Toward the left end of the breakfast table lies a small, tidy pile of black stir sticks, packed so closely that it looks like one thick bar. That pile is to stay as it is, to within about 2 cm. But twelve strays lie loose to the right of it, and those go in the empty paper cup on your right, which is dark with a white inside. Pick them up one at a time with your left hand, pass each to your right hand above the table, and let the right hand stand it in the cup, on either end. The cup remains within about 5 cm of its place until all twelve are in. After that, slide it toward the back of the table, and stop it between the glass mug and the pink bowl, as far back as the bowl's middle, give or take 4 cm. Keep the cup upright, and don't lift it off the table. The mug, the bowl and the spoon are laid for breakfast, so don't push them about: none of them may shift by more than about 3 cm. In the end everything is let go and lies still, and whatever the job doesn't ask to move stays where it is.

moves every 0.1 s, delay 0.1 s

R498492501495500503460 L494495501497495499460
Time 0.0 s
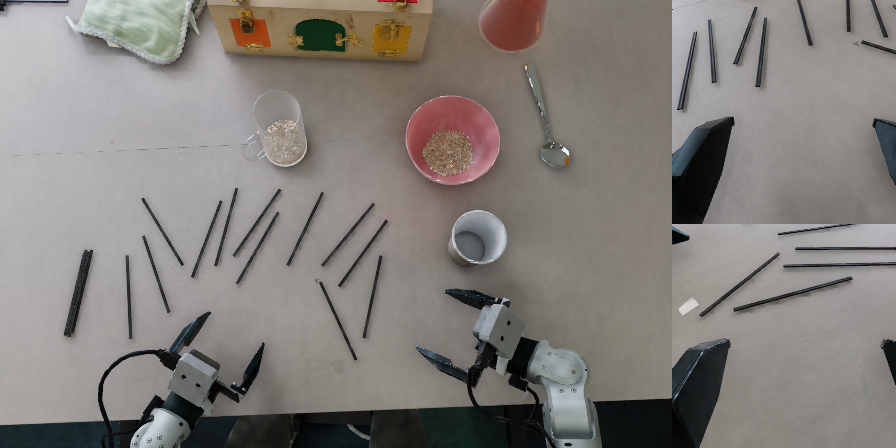C576 R527708265416537540548514587082e563682201 L460711263544535582587505451083e440682181

R497484502490501506460 L489490501494490499460
R491472507485501510460 L476487502492486498460
R486465510483502512477 L467488502491484498467
R488474508487502509489 L472493501493488498479
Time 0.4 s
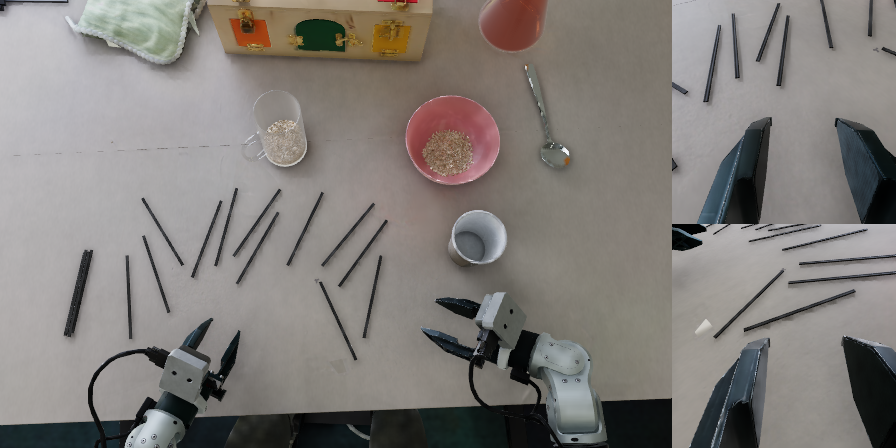C576 R525702267414535537547526584034e564681204 L455708264535541584592502461031e440681181

R486477509487502508500 L471494502493488498492
R483475513486501508500 L466495503492488498500
R483475513487501508500 L467496503493488499500
R481477512485501509500 L465498503492488499500
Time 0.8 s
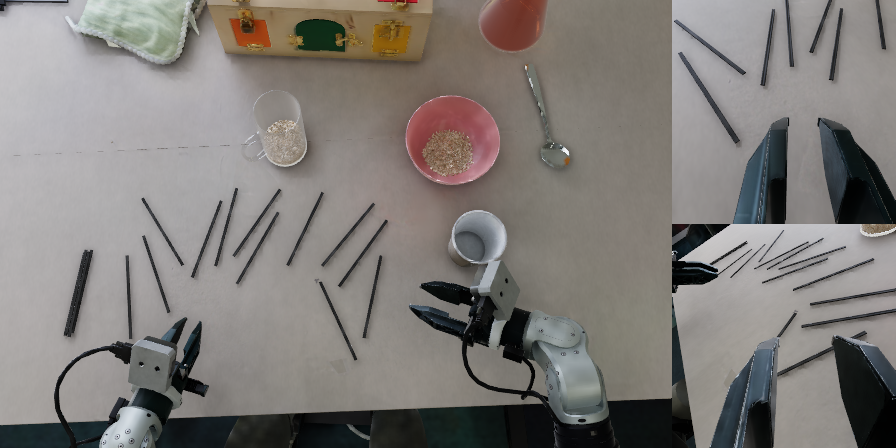C576 R519693272411530534544543579028e565681212 L444706265523547585597497475017e437681182

R479477514485501509500 L463499503492486498500e485498512
R481478514486501508500 L466500503493488498500e485497511
R481481513485501508500 L465504502492487498500
R478479516484501509500 L462506505492485498500
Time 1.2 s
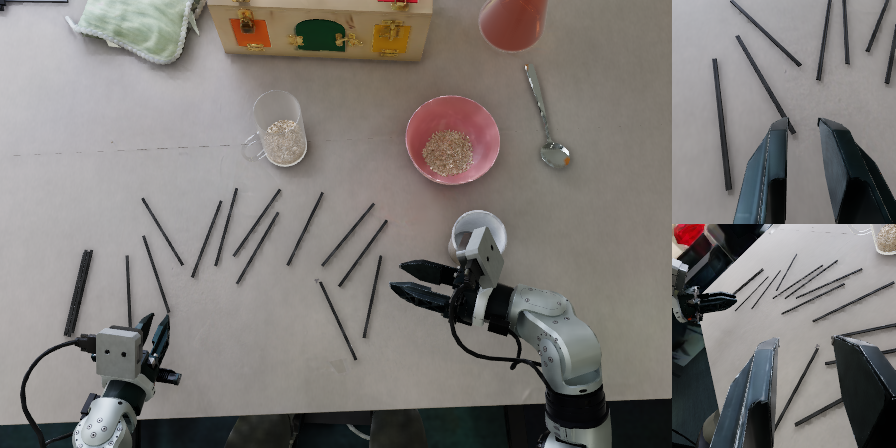C576 R512685277408526531540558571028e561681223 L434706267513554583599494489017e433681187

R479480514486501509500 L465506505492487499500
R480481514485501508500 L473510503492487498500
R478480516485501509500e480493527 L479512503492487498500
R479480515487500508500e485490524 L484511504493488498500
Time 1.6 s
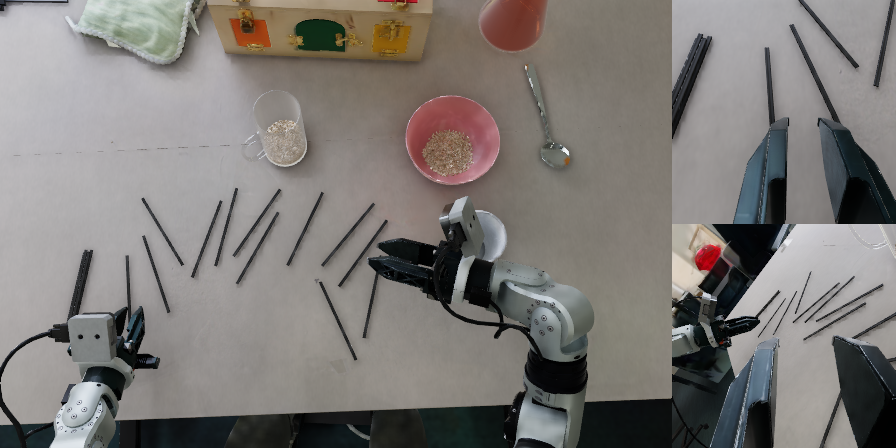C576 R505678284407521529535572559028e554681234 L424709270502561579600493504017e431683193

R481483513488500508500 L490507501495493499500
R480485510489499507500 L494503498498497500500
R481484510490499507500 L496500498
R486485509492499506500e496490511 L496499500
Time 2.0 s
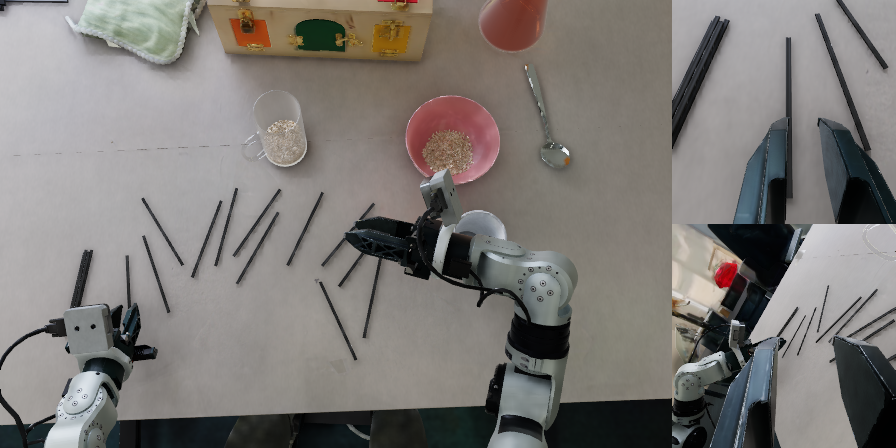C576 R498673289405517528529583548028e549678241 L422711270497565576599492511017e431685196

R490488506495499505500e502490507 L496499500
R491490505495499505500 L497499500
R489490503495499505500 L497498500
R490489504495499505500 L498499500
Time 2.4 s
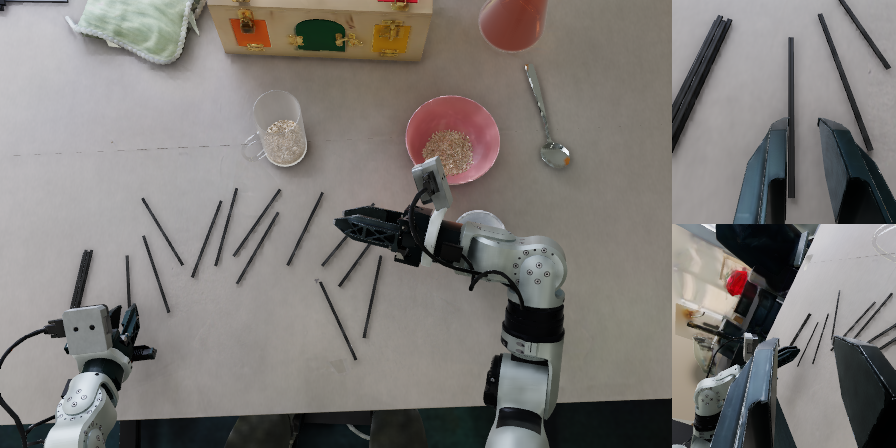C576 R496671292405514527525588541028e548676244 L421711270496565576599492512017e431685196

R491489503496499505500
R492489504496499505500
R492489503496499505500
R493489503498499504500
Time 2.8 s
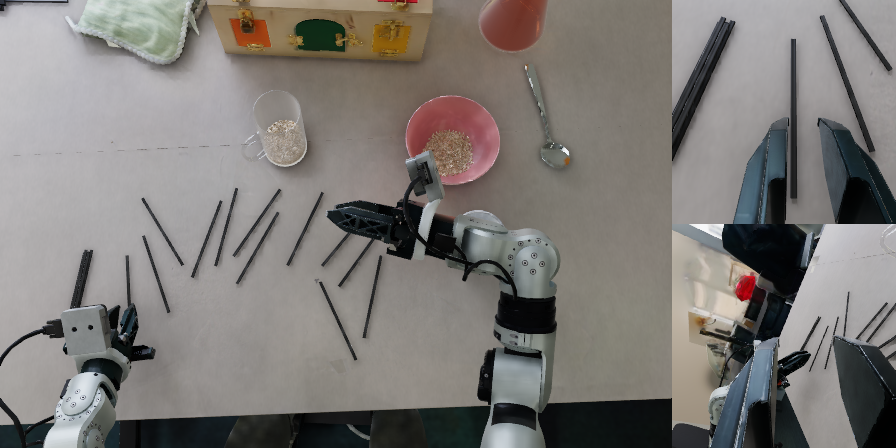C576 R493670293404512527521591535028e546675245 L421711270496565576599492512017e431685196

R495490501500499503500
R497491500
R497492499
R497492499
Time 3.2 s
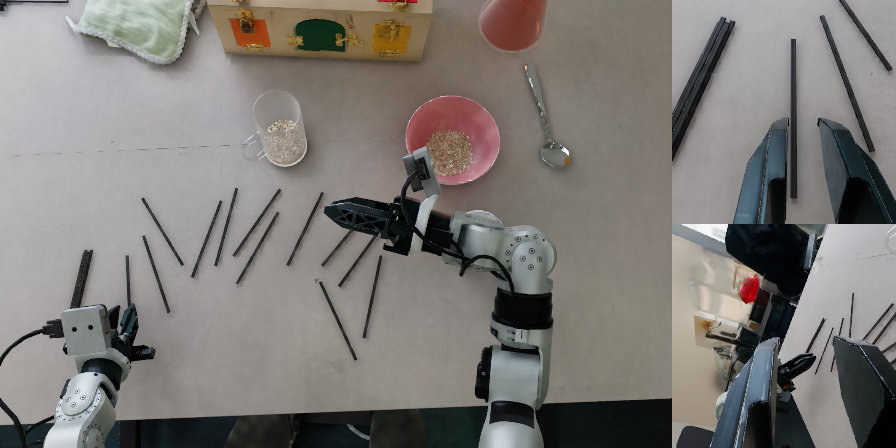C576 R493669294404511527520592533028e545675246 L421711270496565576599492512017e431685196

R497492499
R498493499
R499496499
R499498499
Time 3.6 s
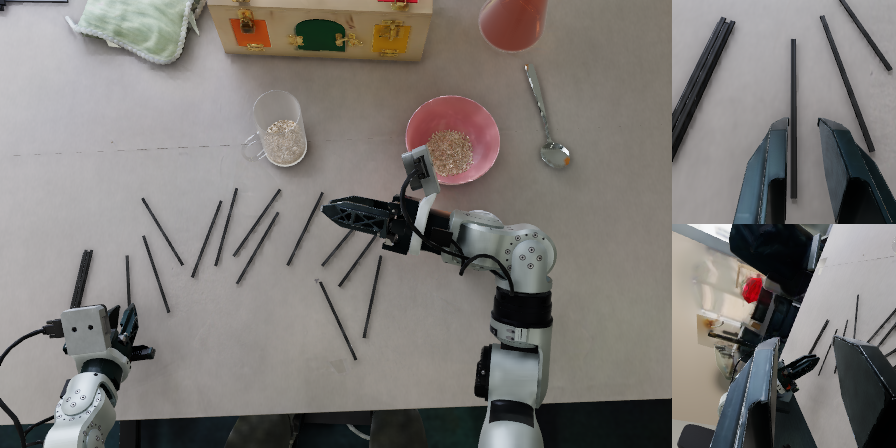C576 R492668294404510526518592534028e545674246 L421711270496565576599492512017e431685196

hold
hold
hold
hold
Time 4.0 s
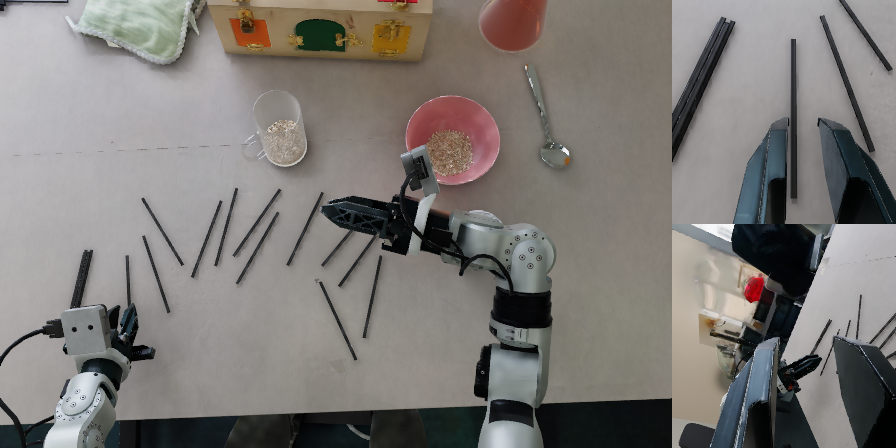C576 R492667294404509526518592534028e545674246 L421711270496565576599492512017e431685196

L499504502
L497509504
L497513505
L497515506
L498514505
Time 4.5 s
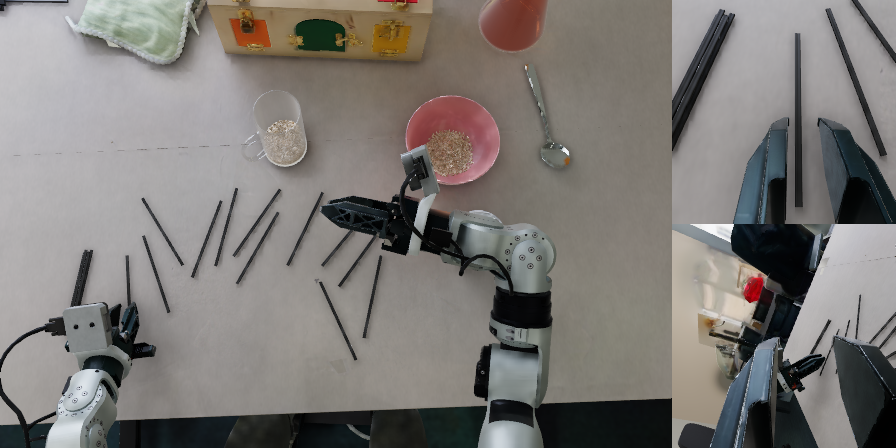C576 R492667294404509526518592534028e545674246 L420714271496565576599492512017e431685196

L498513504
L499509502
L500508500
L501508497497500499483
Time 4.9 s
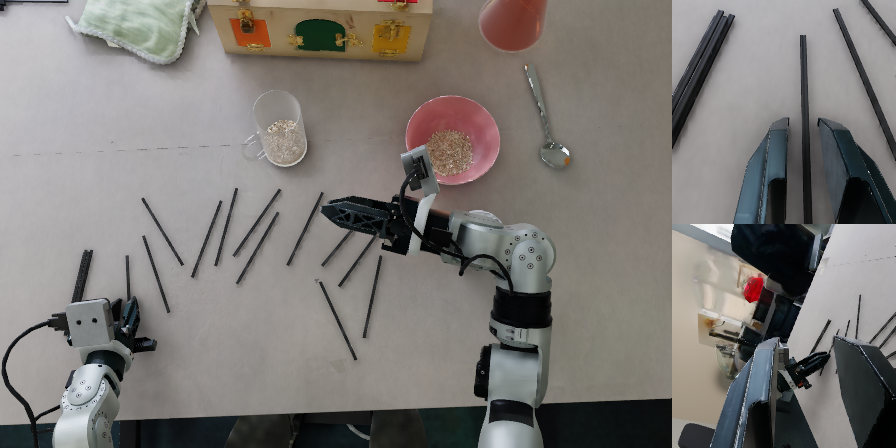C576 R492667294404509526518592534028e545674246 L419716274495563578599493512017e431685197

L502508496497499499483
L503508495497500498494
L502507495497499499500
L502507495496500499500
